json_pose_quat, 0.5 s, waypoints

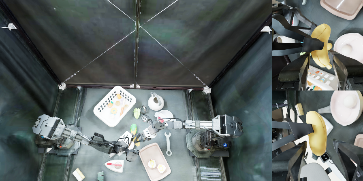R -29 -20 178, -32 75 -58, 26 -52 -81, 48. L -17 12 184, 33 -53 -78, -66 46 -59, 32. Camera -219 15 1247, 45 -2 -89, 1 -100 3
{"right": {"position": [-0.029, -0.020, 0.178], "rotation": [0.448, -0.869, -0.192, 0.084], "gripper": 0.048}, "left": {"position": [-0.017, 0.012, 0.184], "rotation": [0.039, -0.403, 0.853, -0.330], "gripper": 0.032}}

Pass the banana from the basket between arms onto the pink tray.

{"right": {"position": [-0.034, -0.021, 0.178], "rotation": [0.448, -0.868, -0.197, 0.085]}, "left": {"gripper": 0.025}}
